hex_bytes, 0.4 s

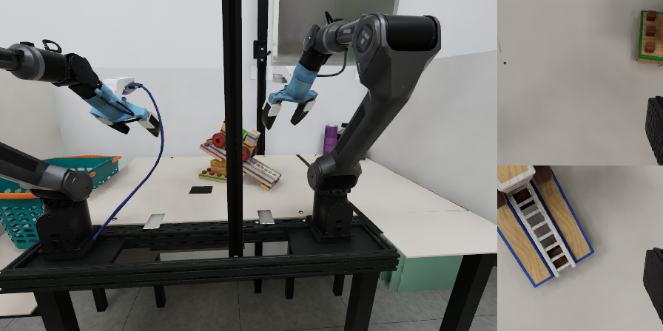R 102 102 743, -28 84 47, 83 -4 56, 94. L -319 123 712, 21 64 74, 96 2 -28, 94. Camera 318, 0 31 95, 100 0 0

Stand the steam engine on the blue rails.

77A8936DB6818E8A6A00081169766D8E06426A5000
